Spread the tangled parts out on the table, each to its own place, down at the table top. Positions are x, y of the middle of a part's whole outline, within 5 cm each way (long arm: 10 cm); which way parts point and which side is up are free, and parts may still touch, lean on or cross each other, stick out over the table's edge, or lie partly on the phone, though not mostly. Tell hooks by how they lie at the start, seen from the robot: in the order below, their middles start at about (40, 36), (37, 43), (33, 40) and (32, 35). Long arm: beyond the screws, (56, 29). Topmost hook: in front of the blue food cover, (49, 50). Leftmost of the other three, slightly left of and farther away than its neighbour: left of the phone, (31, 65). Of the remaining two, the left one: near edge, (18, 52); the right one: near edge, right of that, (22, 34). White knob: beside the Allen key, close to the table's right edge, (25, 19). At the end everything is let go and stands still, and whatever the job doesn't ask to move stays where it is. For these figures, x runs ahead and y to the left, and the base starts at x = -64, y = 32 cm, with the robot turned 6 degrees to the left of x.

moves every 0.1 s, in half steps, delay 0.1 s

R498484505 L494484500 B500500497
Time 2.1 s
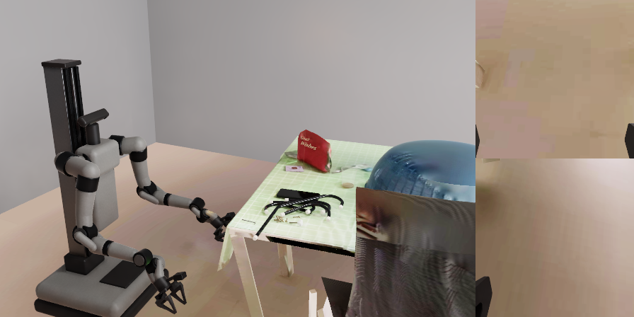C521 R444806636563568462468478408089e340749687 L499799765575565483463519409089e385748798

R496468512501498502500 L486472497499500503500
R489438521503498503500 L475444497500500506500
R485420529 L465430498499502509500
R483406534503496503500 L461412498499502509500
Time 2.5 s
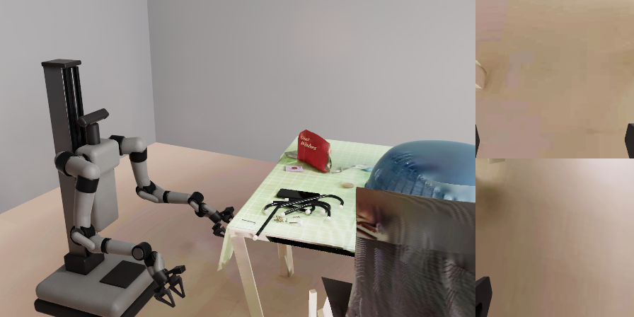C521 R443797639562570464469480407089e337749686 L496789763573566482462518409089e384748800

R478406536505496507500 L457408499500502511500
R479402536505496509500e497500499 L460406500500502511500
R481402535505496507500e509496496 L462408502502502510500e513494499
R487416527506496504500 L470424501502502510500e518492495
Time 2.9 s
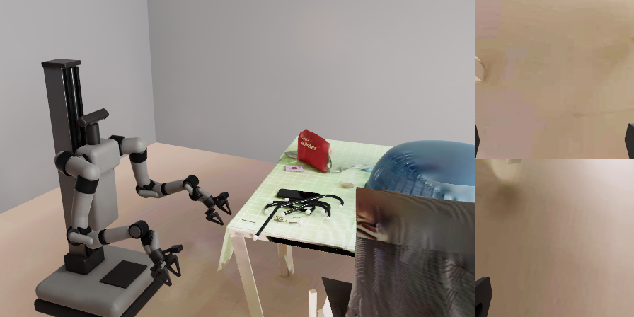C521 R438778647559574468473481406089e334749685 L488770762568571481459515410089e384747803

R493426522505496502500 L477436496498502507500
R493436515 L479448495498502507500
R495440519503496501500 L478450493497502508500
R495442519505496502500 L480448493497502508500
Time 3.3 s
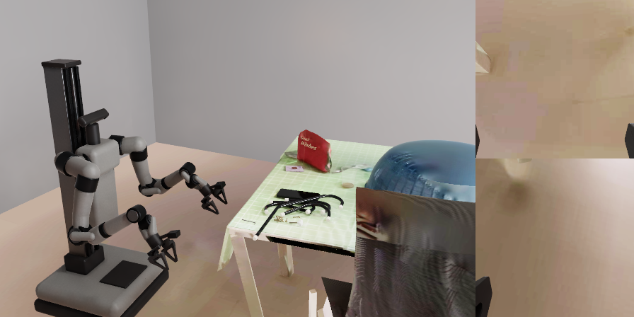C521 R436765652557577472475483405089e337747683 L483757763565574482458515411089e387745803

R496438519505498502500 L481446495498502507500
R494436511501498502500 L482446505503502507500
R490436512500498504500 L484446508501504504500
R492454501 L487460505503500507500
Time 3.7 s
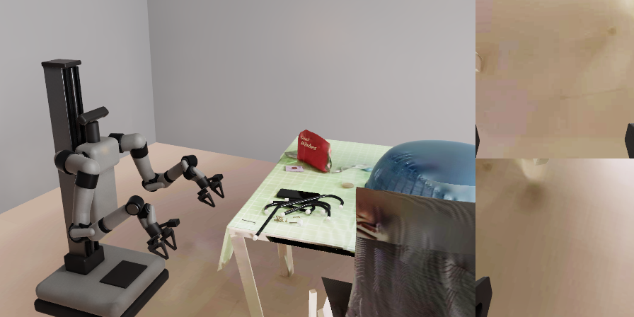C521 R435755657557579477478488403089e338742680 L479747761562576478455511412089e391739806

R494452507501498504500 L483458500504500509500
R492444514502498506500 L480456499498506507500
R495458515 L482466498502500510500
R492456518504498505500 L481462496500502506500
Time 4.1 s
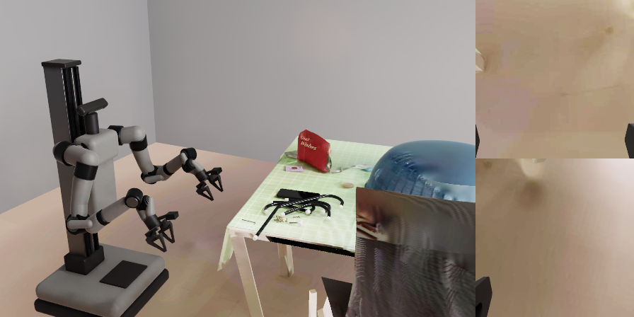C521 R433747658555580477479487403089e337732679 L477739761560577477453511412089e390729807

R494468511 L483472496502500510500
R494456511501498504500 L480464497504500509500
R493446520504496505500 L477454496500506506500
R494458513 L482464498502500510500
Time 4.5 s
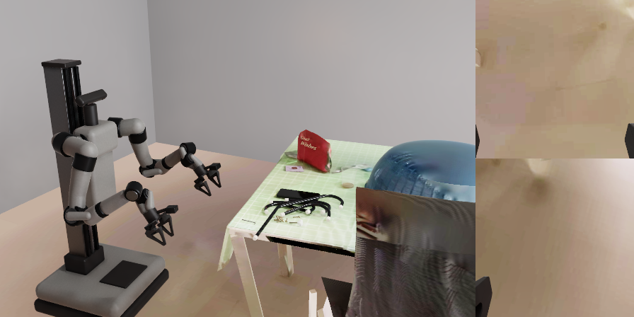C521 R432741660554582480480489403089e336723681 L475733760557579477452509413089e388720807

R493454515 L483460500502502506500
R494468513 L485474499504498509500
R492458514501498504500 L479464495502500510500
R492444518504496505500 L477454496498504507500
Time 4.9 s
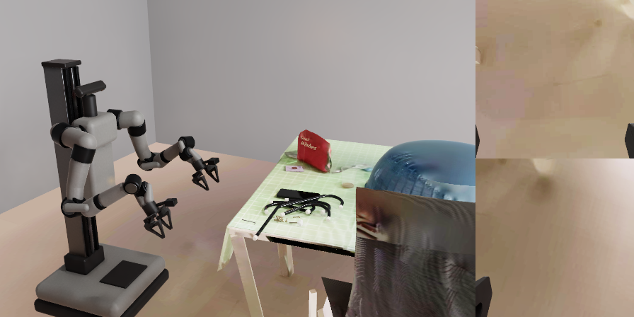C521 R431735663553583482481490402089e334714681 L473726760555580477451508413089e386711808

R494456511e495444510 L482464498503500507500
R495454515503496503500 L483460500505500509500
R490446525504496505500 L478454500500506506500
R496454519 L480462499504500509500
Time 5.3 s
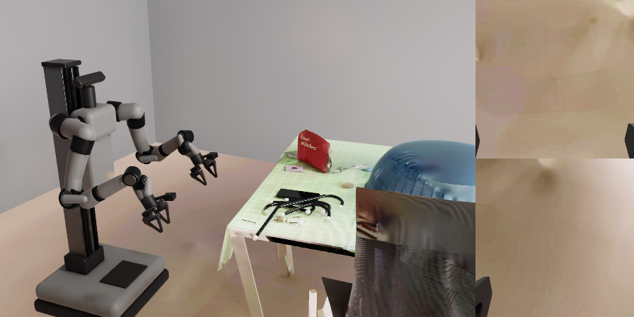C521 R429728666550585485484491402089e333703682 L470718760552582476449507414089e385701808

R497452514503498501500 L481462501501502508500
R495466510 L481474496502500510500
R492458514501498504500 L482462498504500509500
R491448521502496506500e499446520 L478456498500504506500
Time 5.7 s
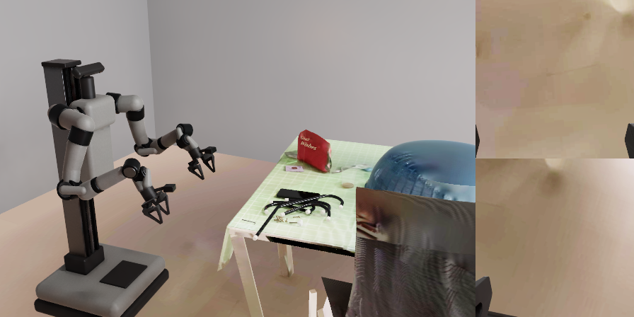C521 R429721668550586486485493401089e332695683 L468712759550583476448506414089e384692809

R494458513e496446519 L482464498503500507500
R497452520504496500500 L480460499504500509500
R491444523505496502500 L475454497498506507500
R495456515 L480462499503500507500
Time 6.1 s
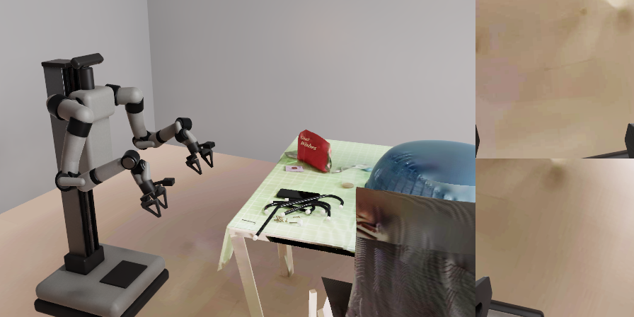C521 R427715670547587487487493401089e331686685 L465705759547585476447505415089e382683809

R496454519503498503500 L480458499505500509500
R490448525504496505500 L475454497498504507500
R493458515 L482464498504500509500
R495454515503498503500 L481460501505500509500
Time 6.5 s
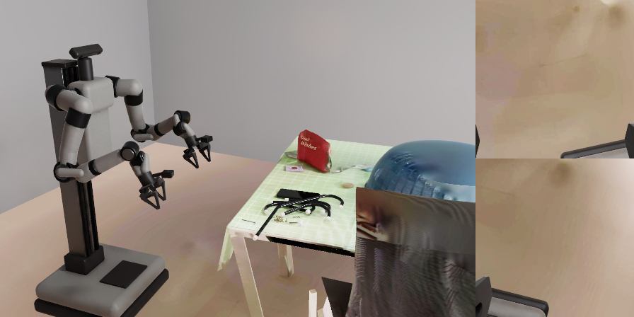C521 R426707673546588490489495401089e330676686 L462698758544586475446503416089e381673810

R491446521 L478452498500504506500
R494456513 L482460498503500507500
R494456517501496504500 L481458501505498509500
R492444518502496506500 L476454499500504506500
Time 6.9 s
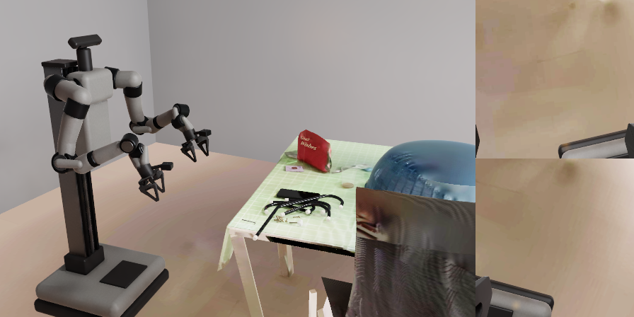C521 R424700676545589493490497401089e329666687 L459690758542588475445503417089e379663810

R494456511 L480462497503500507500
R494454513 L480458499504500509500
R490446519503498503500e495444519 L473454497500504506500
R492458514 L480462499503500507500
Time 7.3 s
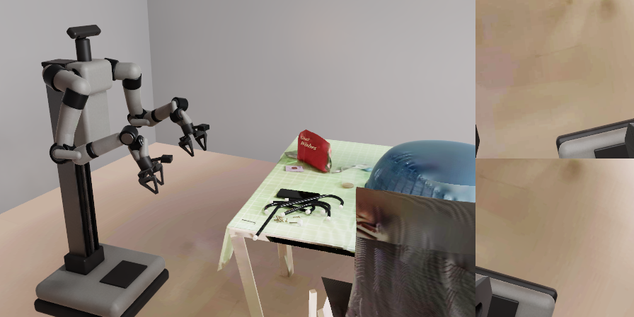C521 R423694678543590494491497400089e328657688 L457683758540588475444502417089e378655810

R496452519 L480458499505500507500
R493444522503496503500 L476452499500502506500
R495458515 L480462499503500507500
R495452515 L480458499505500507500
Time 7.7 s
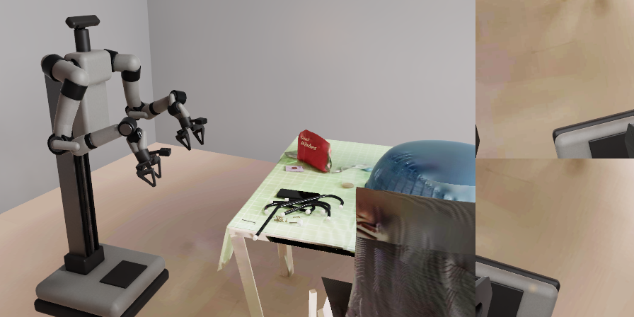C521 R421687681541591496493499400089e327648690 L454676757538589475443501418089e376645811

R492442518501498502500 L478456498503500507500
R489436521 L478452498502500506500
R492448514501498502500 L484470498502500506500
R495464510 L489484498
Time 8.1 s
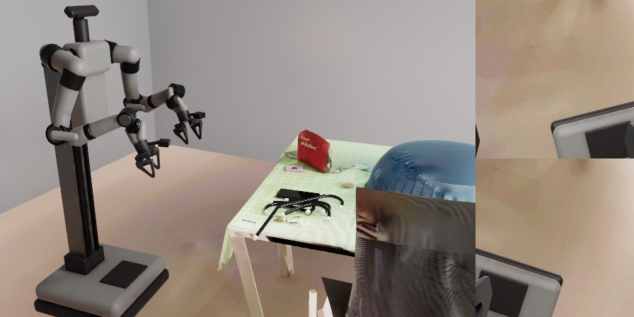C521 R420678684540592497494500400089e326639690 L451669757536590476443500418089e375636811

R497476510 L493496498
R499480509 L494502500
R498480507 L494504500
R499482503 L494504500
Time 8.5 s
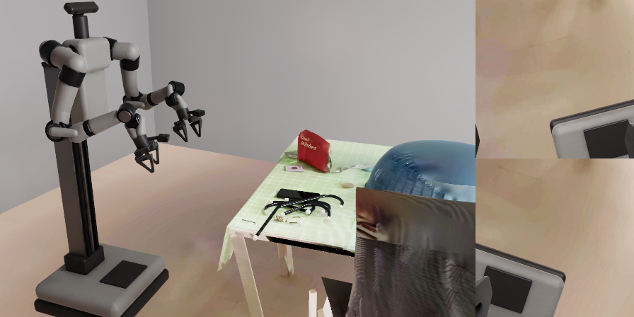C521 R419674686539592499495501400089e326636691 L451667757535590476443500418089e374634810

R502488495 L493502498
R502492493 L495502498
R500494494
R500494494
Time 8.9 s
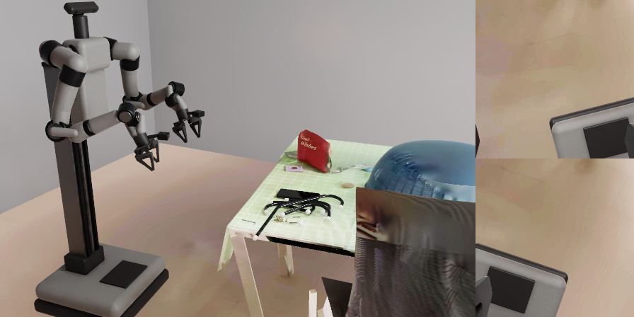C521 R419673687540592499494501400089e326636690 L450668757534591476443500418089e374634810

R500494496
R500494496
R501494497
R501496497
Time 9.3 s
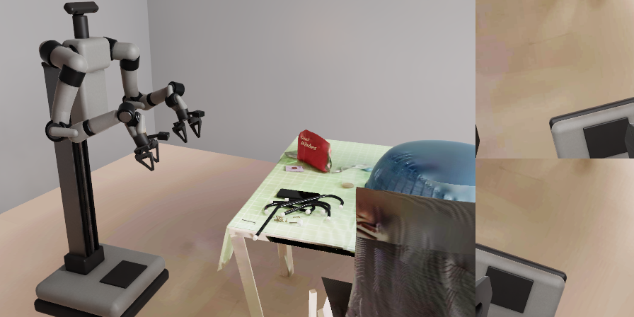C521 R419673686540592498494501400089e327636690 L450668757534591476443500418089e374634810

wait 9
B505500500
B510501500
B514501500
L500496500 B518502500
L501496502 B519502500
L501496502 B519502500
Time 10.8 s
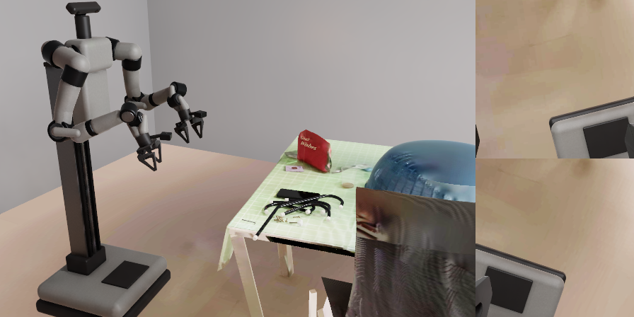C521 R422673685540592498494500400089e330636689 L453668756534591476443500418089e377634809

L501496502 B519502500
L501496502 B519502500
L501496502 B519503500
B519503500
